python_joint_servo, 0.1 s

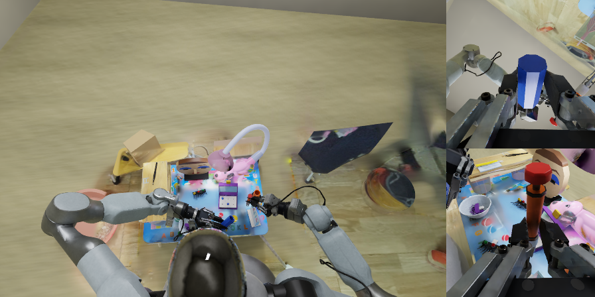R joints -91 32 43 122 37 -14 -43, 359 -147 203, 42 80 -43, 88 -47 0, 14. L joints -34 -47 110 -103 85 13 -51, 260 -39 197, -33 -93 -19, 80 -17 -57, 28. Camera 42 -32 1288, 47 -2 -88, -7 -100 -1
right.servo_j([-1.583, 0.555, 0.745, 2.127, 0.651, -0.240, -0.753])
right.gripper.move(0.014)
left.servo_j([-0.597, -0.816, 1.926, -1.800, 1.476, 0.230, -0.887])
left.gripper.move(0.028)

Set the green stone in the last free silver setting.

right.servo_j([-1.574, 0.602, 0.761, 2.111, 0.681, -0.280, -0.809])
right.gripper.move(0.000)
left.gripper.move(0.000)
